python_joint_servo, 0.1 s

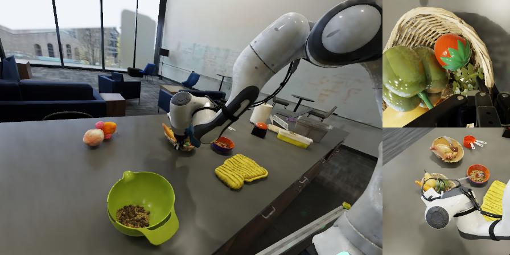R joints 33 38 -6 -108 -51 148 23, 610 246 49, 40 -32 -86, -66 54 -52, 5. Camera 25 572 476, 77 -47 -42, -43 -88 21
arm.servo_j([0.582, 0.662, -0.109, -1.881, -0.896, 2.579, 0.395])
arm.gripper.move(0.005)

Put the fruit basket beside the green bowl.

arm.servo_j([0.574, 0.613, -0.092, -1.909, -0.873, 2.550, 0.362])
arm.gripper.move(0.000)
